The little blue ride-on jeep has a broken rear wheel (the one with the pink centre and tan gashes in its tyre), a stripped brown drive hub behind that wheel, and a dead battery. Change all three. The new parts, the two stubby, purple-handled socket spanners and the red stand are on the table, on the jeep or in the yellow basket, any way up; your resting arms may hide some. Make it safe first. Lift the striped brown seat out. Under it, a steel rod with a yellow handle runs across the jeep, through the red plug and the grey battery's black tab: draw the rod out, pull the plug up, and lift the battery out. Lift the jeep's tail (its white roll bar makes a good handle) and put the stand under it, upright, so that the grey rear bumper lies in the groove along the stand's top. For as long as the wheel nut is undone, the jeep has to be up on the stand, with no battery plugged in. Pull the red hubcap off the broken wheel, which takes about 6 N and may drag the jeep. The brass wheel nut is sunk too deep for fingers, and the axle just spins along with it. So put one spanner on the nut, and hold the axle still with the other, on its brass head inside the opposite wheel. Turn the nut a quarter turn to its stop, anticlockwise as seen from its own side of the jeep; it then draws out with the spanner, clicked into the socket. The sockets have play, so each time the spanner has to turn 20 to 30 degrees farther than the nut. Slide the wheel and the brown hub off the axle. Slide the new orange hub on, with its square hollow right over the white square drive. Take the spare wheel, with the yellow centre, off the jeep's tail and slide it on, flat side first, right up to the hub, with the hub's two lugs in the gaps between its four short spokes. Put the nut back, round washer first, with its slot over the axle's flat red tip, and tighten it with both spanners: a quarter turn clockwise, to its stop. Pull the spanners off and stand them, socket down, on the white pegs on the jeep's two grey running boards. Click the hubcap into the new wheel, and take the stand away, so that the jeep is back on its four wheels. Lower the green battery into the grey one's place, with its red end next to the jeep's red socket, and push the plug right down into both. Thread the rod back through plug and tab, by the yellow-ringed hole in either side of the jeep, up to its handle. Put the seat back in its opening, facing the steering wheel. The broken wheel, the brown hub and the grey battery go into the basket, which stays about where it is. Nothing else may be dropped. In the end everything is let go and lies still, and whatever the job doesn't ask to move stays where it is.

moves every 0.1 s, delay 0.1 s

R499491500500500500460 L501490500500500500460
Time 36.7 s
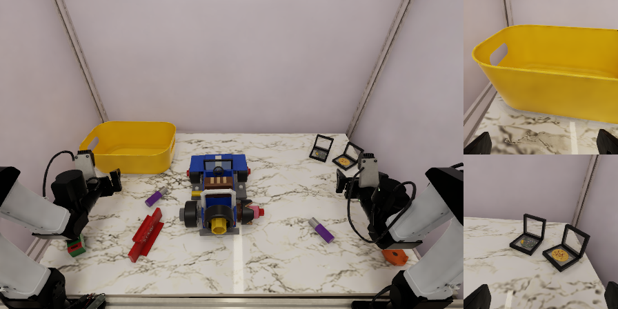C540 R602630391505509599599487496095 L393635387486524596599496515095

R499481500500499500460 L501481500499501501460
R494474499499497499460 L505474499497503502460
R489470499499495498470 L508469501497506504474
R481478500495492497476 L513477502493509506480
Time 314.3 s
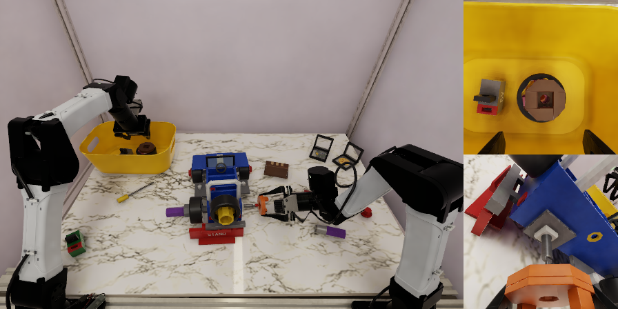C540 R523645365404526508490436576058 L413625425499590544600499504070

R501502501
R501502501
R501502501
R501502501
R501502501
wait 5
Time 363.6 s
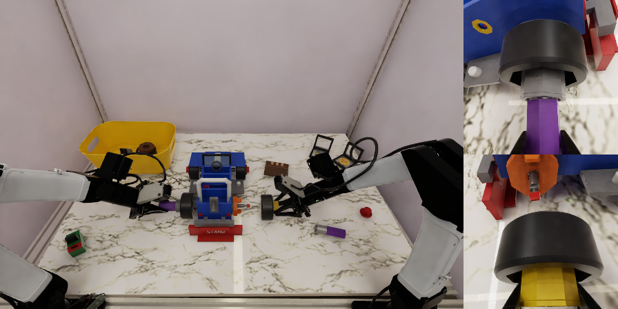C540 R535650366417556498503508600039 L449646362570568523504528404028

R487487498501496507490
R487487498501496506490
R488487498500496506490
R488487498500496506490
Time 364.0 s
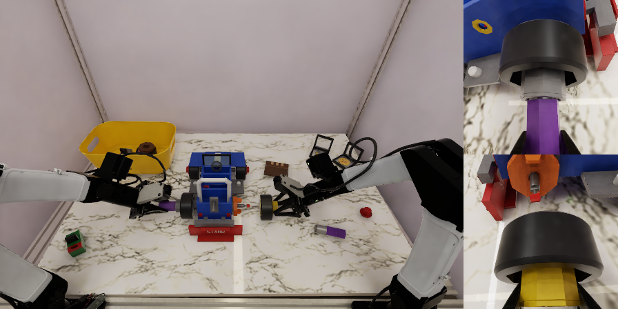C540 R534650366417555498503508600039 L449646362570568523504528404028

R488487498500496506490
R489487498500496506490
R489487498500496506490
R488487498500496506490
R488487498500496506490
R489487498500496506490
R489487498500496506490
R488487498500496506490
R488487498500496506490
R489487498500496506490
R489487498500496506490
R488487498500496506490
R488487498500496506490
R488487498500496506490
R488487498500496506490
R489487498500496506490
R489487498500496506490
R491487500500497506490
R493487501500497506490
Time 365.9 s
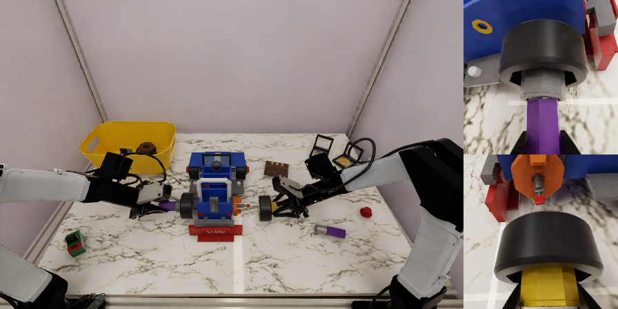C540 R533650365417555497501508600039 L449646362570568523504528404028

R493487501500498506490
R493487501500498506490
R493487501500498505490
R493487501501497505490
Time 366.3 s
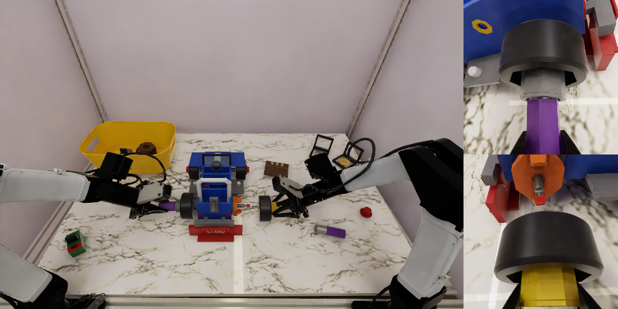C540 R533650365416555497501508600039 L449646362570568523504528404028

R489487501501497506490
R487487501501497506490
R485486500501497506490
R484486501500497506490
R484486502500497506490
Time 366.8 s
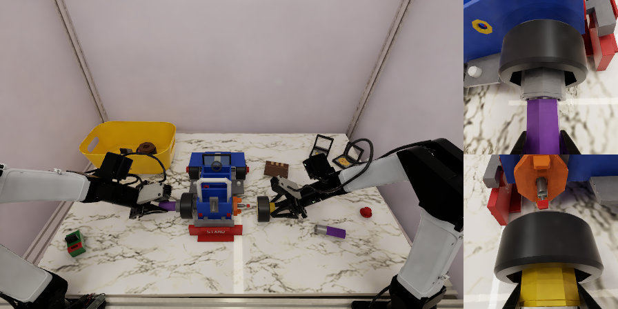C540 R532650364416554495500509600039 L449646362570568523504528404028

R486486503501497506490
R487485504501498506490
R489485503501498506490
R490485503502498506490
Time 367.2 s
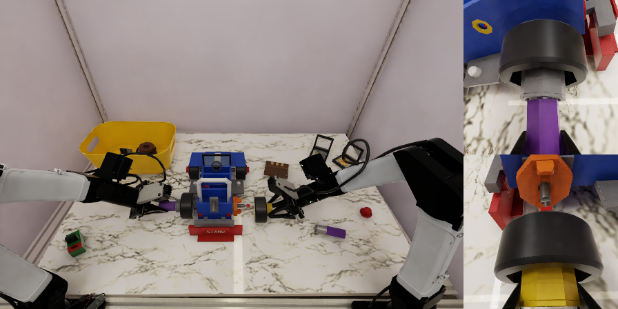C540 R529650363416554494499510600039 L449646362570568523504528404028

R491486504502498505490
R492486504502498505490
R493486504502498505490
R493486504502498505490
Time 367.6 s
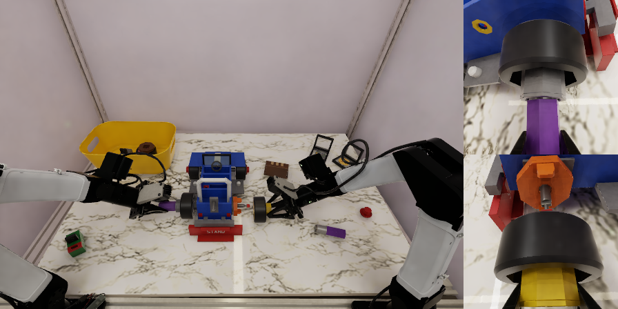C540 R529650364416553494499510600039 L449646362570568523504528404028

R493486504502498505490
R493486504502498505490
R493486504502498505490
R493487503502498505490
R495490501501498504490
R497493499500498503490
R498496499
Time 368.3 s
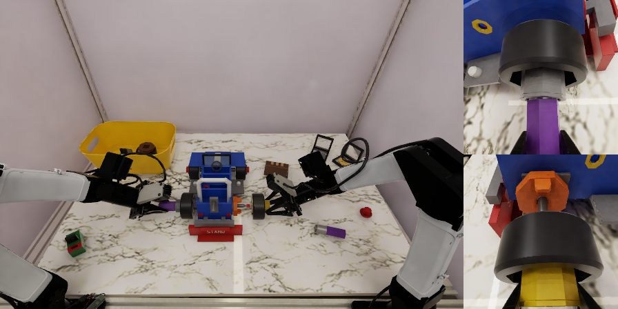C540 R528647365414551494498508600039 L449646362570568523504528404028

R498496499
R499497499
R499498499
R499498499
R500498499
R500499498
R500499498
R500499498
R500499498
R500499498
R500499498
hold
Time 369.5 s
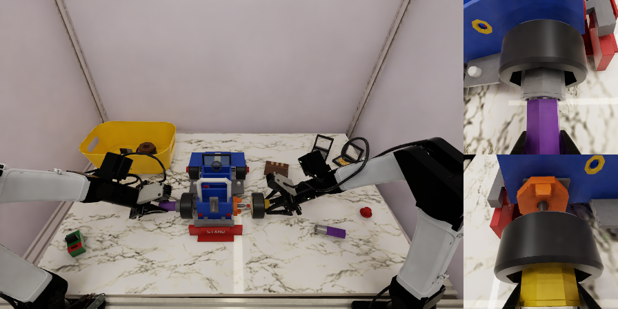C540 R527647365414550494497508600039 L449646362570568523504528404028

hold
hold
hold
hold
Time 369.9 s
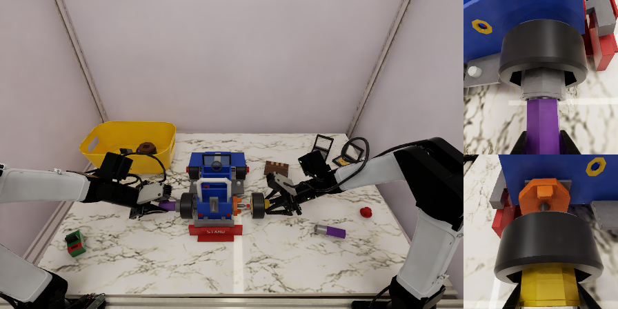C540 R527646364413549493497508600039 L449646362570568523504528404028

R498500500
R496500500
R494500500
R493500500
R493500502
R492500503
R491500504
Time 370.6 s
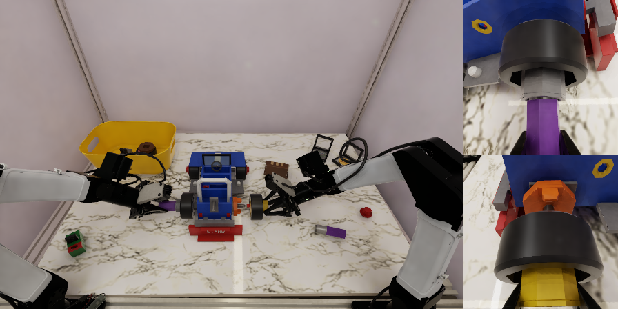C540 R526646363413549492496510599039 L449646362570568523504528404028

R490500504
R489499504
R490499503
R493500501
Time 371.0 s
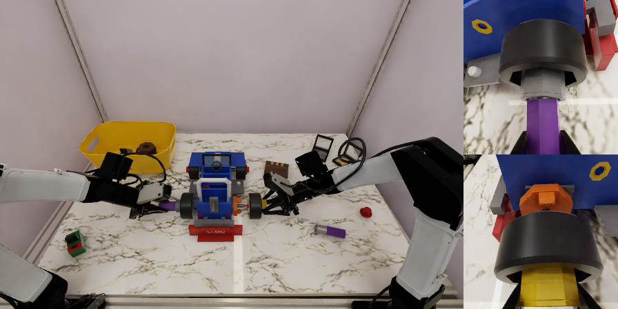C540 R524646364413549492497510599039 L449646362570568523504528404028

R495500501
R496500501
R496501501
R496501501
R496500501
R496501501
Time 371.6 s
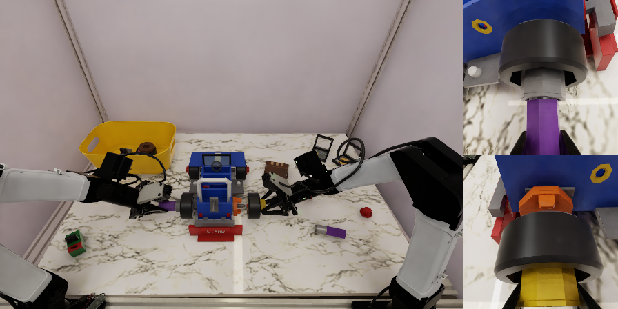C540 R524646364413549492497509599039 L449646362570568523504528404028

R497500501
R497500501
R497500501
R497501501
R497500501
R497500501
R497500501
R497500501
R498501501
R498501501
R498500501
R498500501
R495501501
R492501501
R489500501
R488500501
R488501501
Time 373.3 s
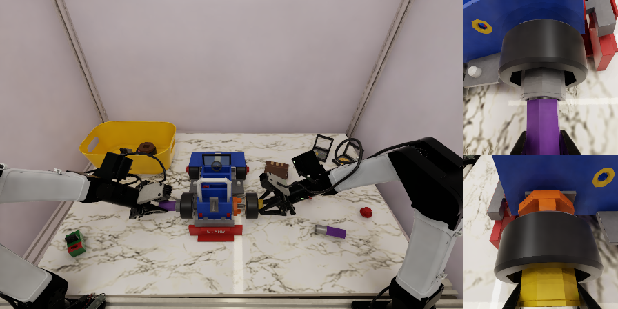C540 R522646364413549492496509600039 L449646362570568523504528404028

R488501501
R488501501
R489500501
R489500501
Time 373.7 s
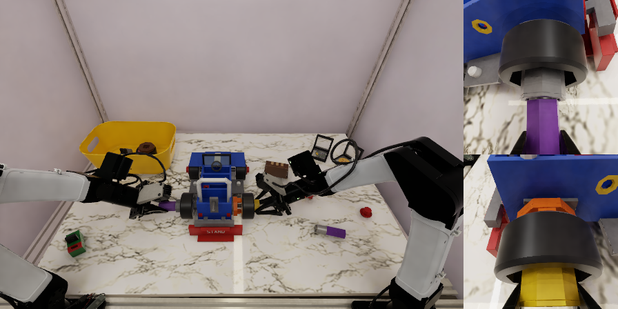C540 R519646364413549492496509600039 L449646362570568523504528404028

R490500501
R490500501
R490500501
R491500501
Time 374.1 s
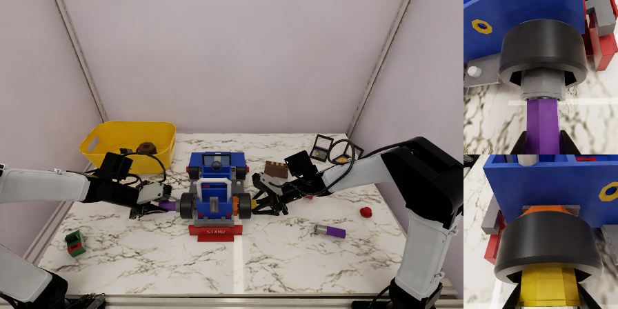C540 R516646364413549492496509599039 L449646362570568523504528404028

R492500501
R494500501
R496500501
R497500501
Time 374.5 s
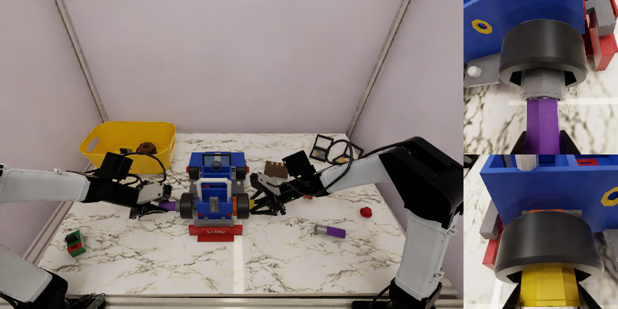C540 R515646364413550492497510599039 L449646362570568523504528404028

R497501501
R497500501
R497501501
R497501501
R497500501
R497501501
R497501501
R497501501
R497500501
R497500501
R497500501501501500514
R497501501501501500514
R497501501501501500514
R499502502
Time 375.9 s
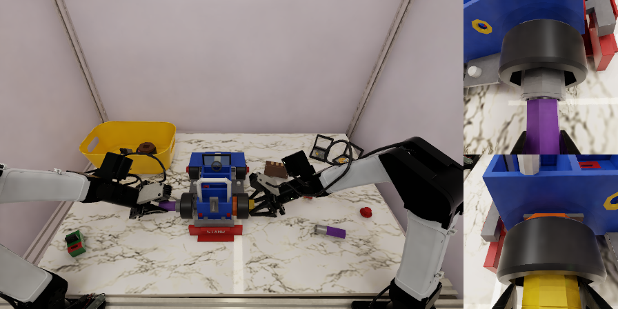C540 R514646363413549492496509599052 L449646362570568523504528404028

R501502503
R501502503
R501502503
R515502503
R529501504
R543499502501502497500
R554498498502502495500
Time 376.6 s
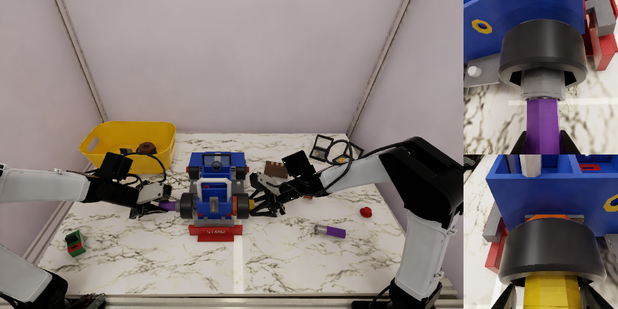C540 R517646365413548492496509600052 L449646362570568523504528404028

R546498492502501495500
R544497486502500493500
R546500482502500492500
R547502481501501491500
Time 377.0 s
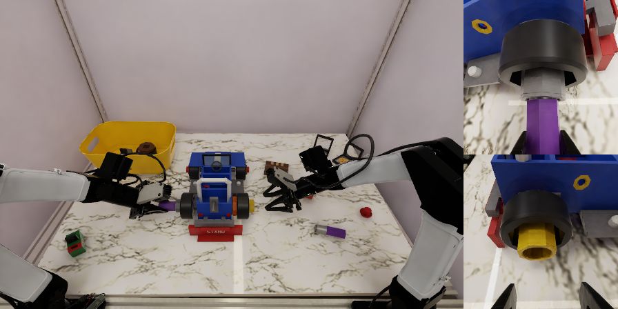C540 R529642366414551496498504600052 L449646362570568523504528404028

R552503480501502490500
R553504478501502489500
R554508476500502488500
R556511474499503487500
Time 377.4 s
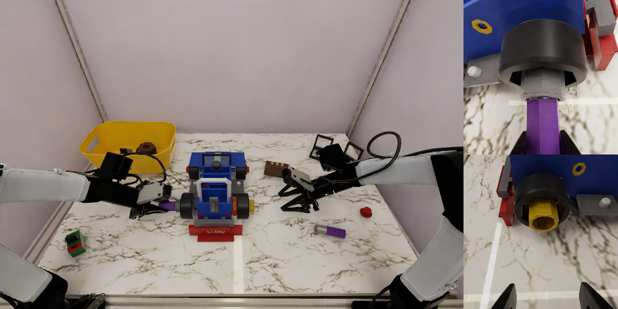C540 R542639364416555501501500600052 L449646362570568523504528404028

R556514473498504487500
R557516471498504487500
R544515474497502489500
R543516473496502489500
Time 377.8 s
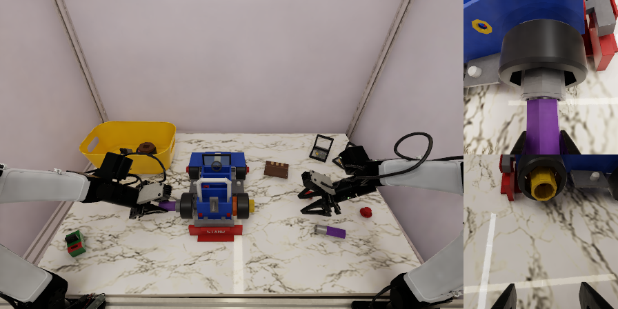C540 R556639361420560508507497600052 L449646362570568523504528404028

R544518471496503489500
R550519468495505489500
R541517471495504490500
R538517470495503491500
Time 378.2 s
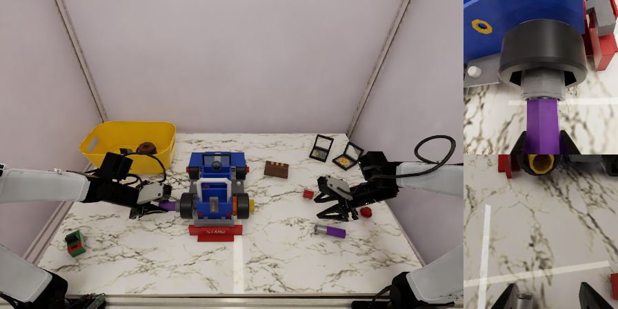C540 R567640359424564512512495599052 L449646362570568523504528404028

R537519469494503492500
R538520468493504493500
R536520470493504494500
R527519470493502495500
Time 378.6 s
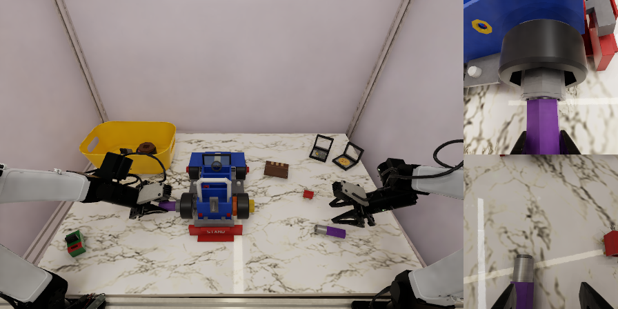C540 R579643356428567518519494598052 L449646362570568523504528404028

R521518471493501495500
R517517472492501496500
R513516473492500497500
R511515474492500497500
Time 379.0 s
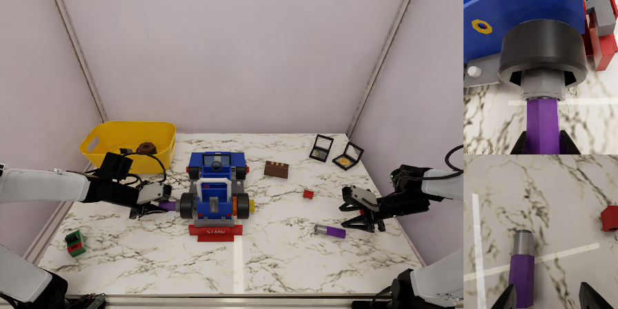C540 R584645355430568521521492597052 L449646362570568523504528404028

R510516474491500498500
R509516474490501498500
R507515475490501499500
R505515475490500499500
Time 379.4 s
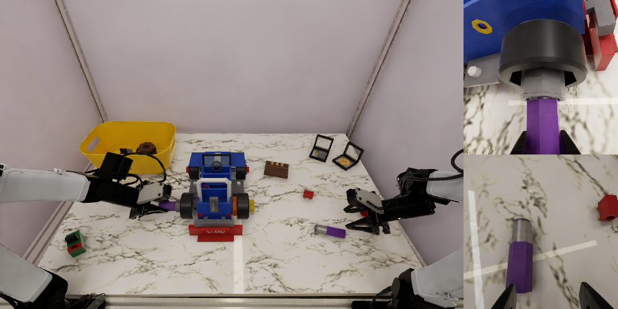C540 R587646354431569523523491597052 L449646362570568523504528404028

R505515475490500499500
R503514475489500499500
R502513475489500500500
R500512476489499500500
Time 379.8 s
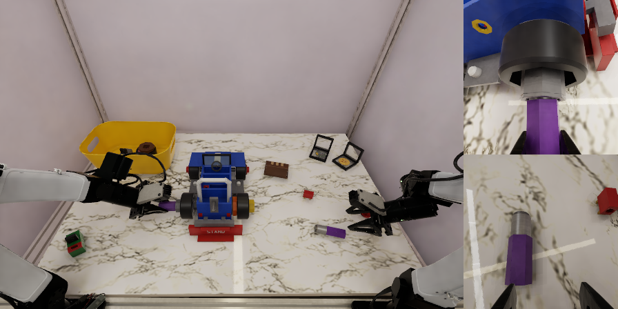C540 R589646354432569523523490597052 L449646362570568523504528404028

R499512476489499500500
R499512477490500500500
R499511477490500500500
R499511477490500500500
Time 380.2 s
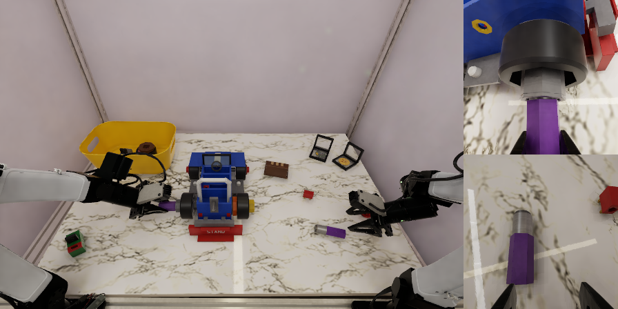C540 R589647353431569523523491597052 L449646362570568523504528404028

R500510478490500500500
R500510478490500500500
R500510478490500500500
R499510478490500500500
R499510478490500500500
R499509480491500500500
R499507483492499500500
R499507484493499500500
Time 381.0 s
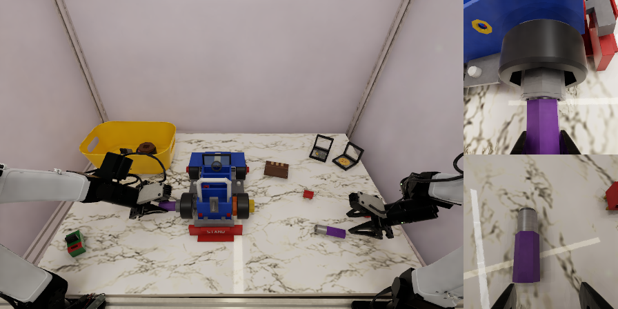C540 R589648352432570521523493597052 L449646362570568523504528404028

R499507484493500500500
R499507484493500500500
R499507484493500500500
R499506485493500500500
R499506485493500500500
R499506485493500500500
R499506485493500500500
R499506485493500500500
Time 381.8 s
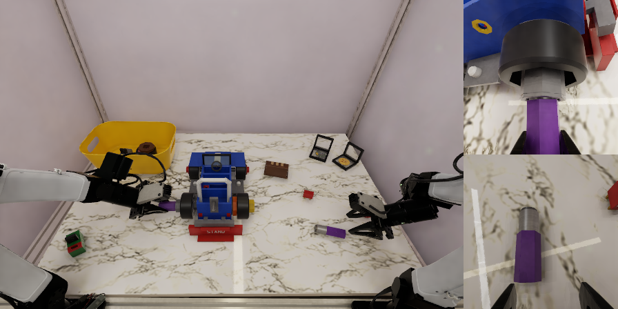C540 R589648351432570520523494597052 L449646362570568523504528404028

R499505486494500500500
R500504490496500500500
R500502495
R500500498
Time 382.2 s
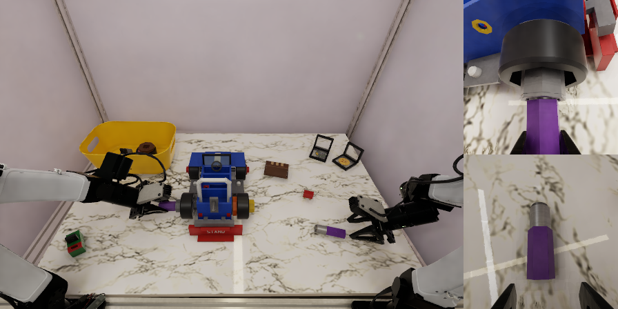C540 R589649348432571517523499597052 L449646362570568523504528404028

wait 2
R494505499
R489511500
R490510501
R490510506
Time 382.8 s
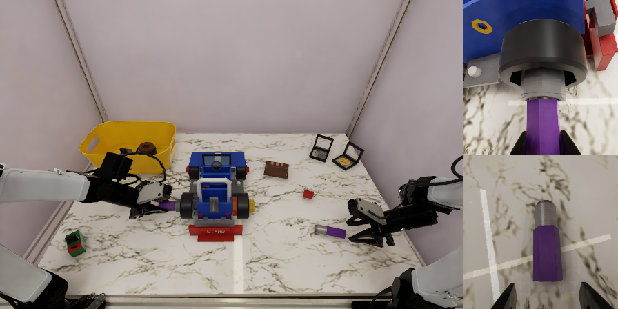C540 R587651346431571515523501597052 L449646362570568523504528404028

R491508509
R492507509
R492507508
R493506510
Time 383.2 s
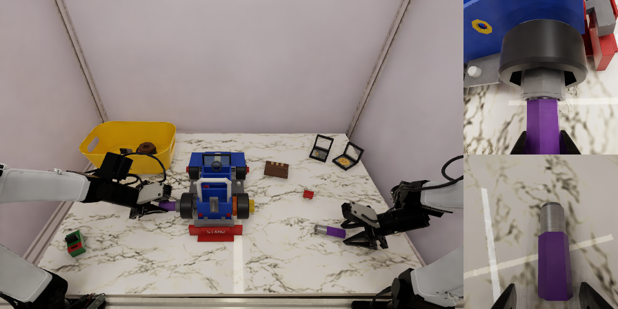C540 R585654346432572515522501598052 L449646362570568523504528404028

R492506509
R492506509
R492506509
R494505508
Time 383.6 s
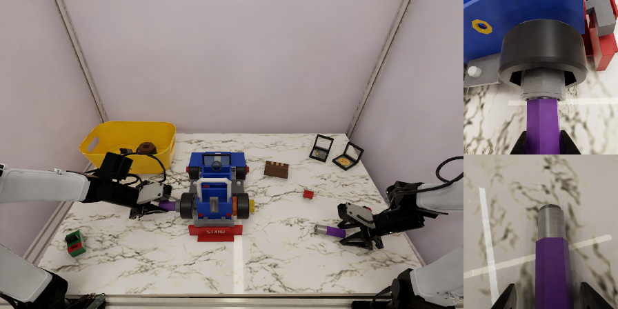C540 R583656347432572516522500597052 L449646362570568523504528404028

R495504507
R496502507
R496501506
R497501505
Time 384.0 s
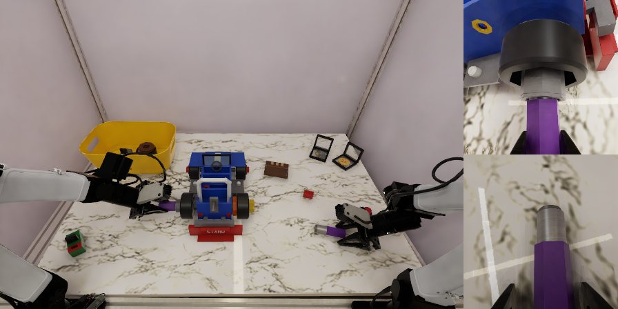C540 R582657348432572516523500597052 L449646362570568523504528404028

R497500505
R497500504
R497500504
R497500504
R497500504
R497500504
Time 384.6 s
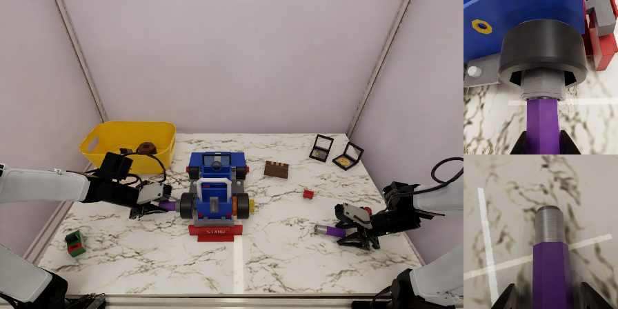C540 R582657348432572516523500597052 L449646362570568523504528404028

R497500504
R498499503
R499499502
R499499501
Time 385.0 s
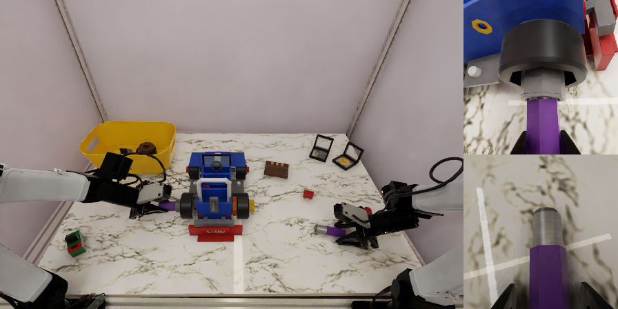C540 R582658349433572517524500597052 L449646362570568523504528404028

R499499501
hold
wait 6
R499499500500500501460
R499499500500500501460
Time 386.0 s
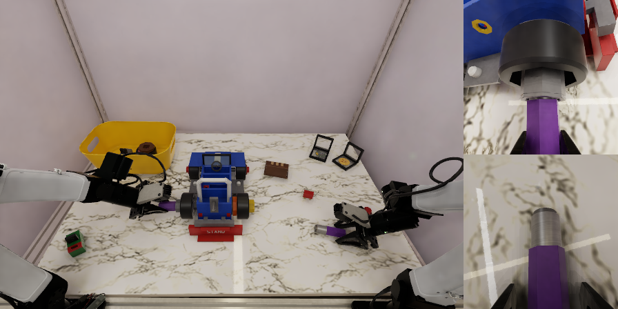C540 R581658349432572517524499597045 L449646362570568523504528404028

R500499500499500500462
R500499500500500500472
R500499500500500500472
R500499501500500500472
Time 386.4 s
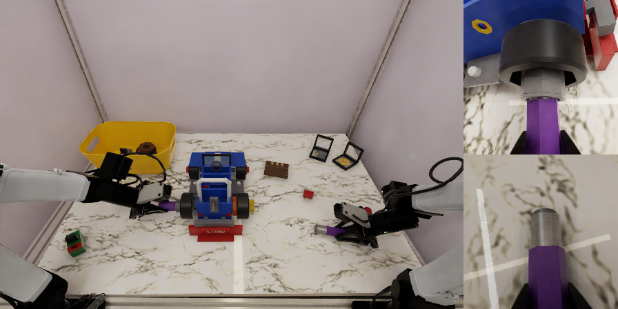C540 R581658349432571517524500597029 L449646362570568523504528404028

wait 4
R498486501501499499490
R497474502502498499490
R492466505506495496490
R489462511511493493490
R482470513514490491490
R479479514516489489490
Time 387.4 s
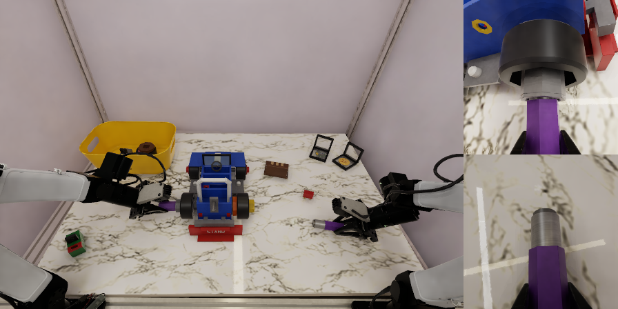C540 R576648350433572517515491598029 L449646362570568523504528404028

R477486518518490488490
R477488525523491489490
R477490531527493490490
R477492534528495492490
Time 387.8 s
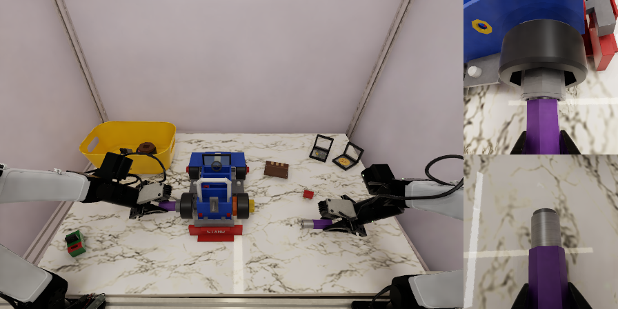C540 R566646351435575517499477597029 L449646362570568523504528404028

R477495532527497495490
R478495531527499497490
R479493532527501499490
R479491532527502500490
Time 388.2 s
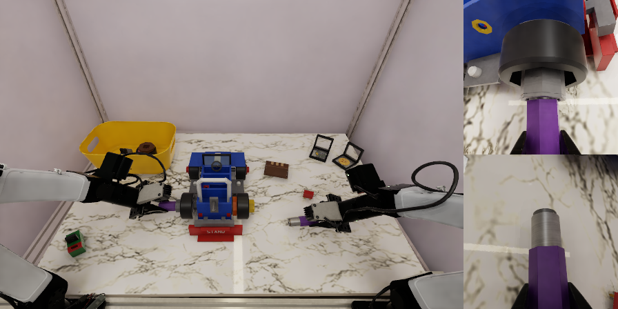C540 R559648354436573524491462592029 L449646362570568523504528404028

R479489533527502502490
R479488533526503504490
R480488531525504505490
R480486530524504506490
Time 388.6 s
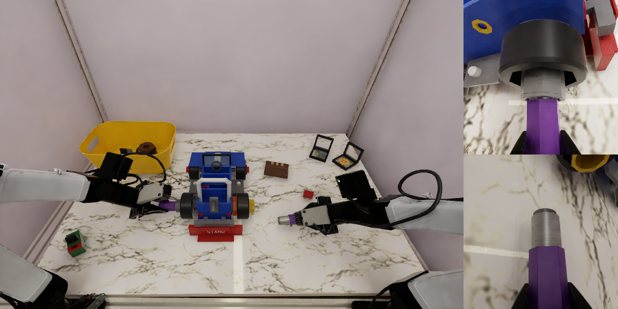C540 R552650357434568533488448584029 L449646362570568523504528404028

R480482530524504507490
R480480530524505507490
R482479528522505508490
R483478526521505508490
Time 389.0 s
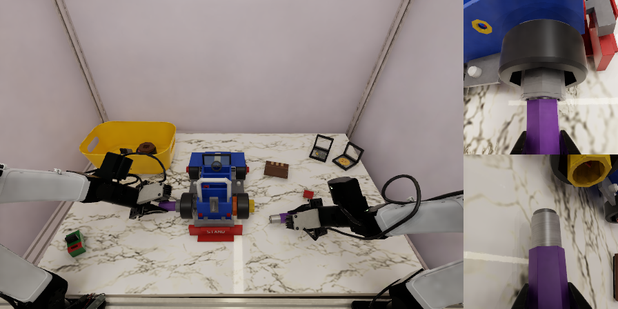C540 R545651359431560540489436576029 L449646362570568523504528404028

R485477525519505508490
R486477523517506507490
R488477521515506506490
R490478520513506505490
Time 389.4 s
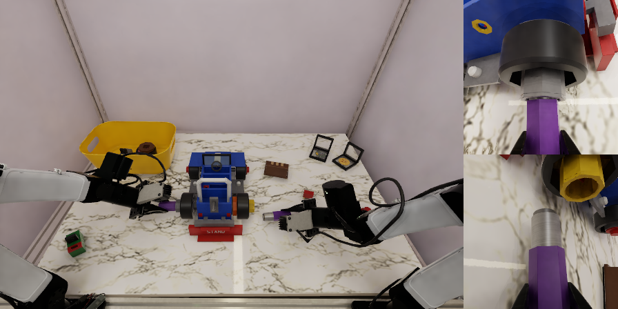C540 R540650361428554544492430571029 L449646362570568523504528404028

R491480519512506505490
R491481518511506504490
R493481517510505504490
R494479518510505504490
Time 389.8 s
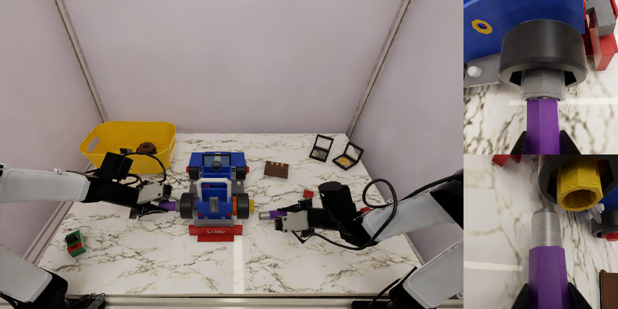C540 R537651361428553545492429570029 L449646362570568523504528404028

R495478519510506504490
R495478519510506504490
R496478519510505504490
R497477520510505504490
